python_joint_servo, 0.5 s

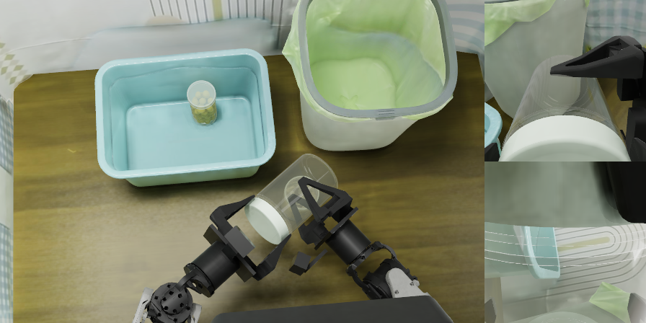R joints 32 -20 15 123 71 16 0, 387 -54 213, 78 62 0, 12 -15 98, 87. L joints -32 19 -15 -134 -3 16 30, 338 9 250, 61 -77 -21, -79 -60 -8, 84. Camera 153 64 1273, 27 -2 -96, -8 -100 0
right.servo_j([0.555, -0.345, 0.254, 2.141, 1.236, 0.271, -0.009])
right.gripper.move(0.087)
left.servo_j([-0.562, 0.337, -0.264, -2.339, -0.050, 0.274, 0.531])
left.gripper.move(0.084)

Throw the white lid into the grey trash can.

right.servo_j([0.556, -0.348, 0.252, 2.139, 1.231, 0.278, -0.011])
right.gripper.move(0.070)
left.servo_j([-0.603, 0.159, -0.173, -2.332, 0.251, 0.535, 0.547])
left.gripper.move(0.065)
